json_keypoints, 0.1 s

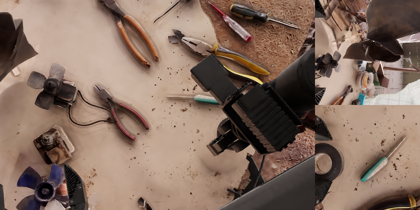R 189 -126 43, 0 0 -100, 26 -97 0, 69. L 267 230 178, 95 -13 -27, -14 -99 -3, 108. Camera 169 47 811, 17 -7 -98, -39 -92 0
{"right": {"points": [188.2, -126.1, 163.4, 177.3, -83.6, 43.2, 200.2, -169.3, 43.5]}, "left": {"points": [152.8, 245.8, 210.4, 258.1, 166.8, 176.1, 276.4, 293.4, 179.5]}}

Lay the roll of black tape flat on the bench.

{"right": {"points": [166.5, -98.7, 161.7, 151.5, -67.4, 41.7, 180.5, -130.6, 41.7]}}
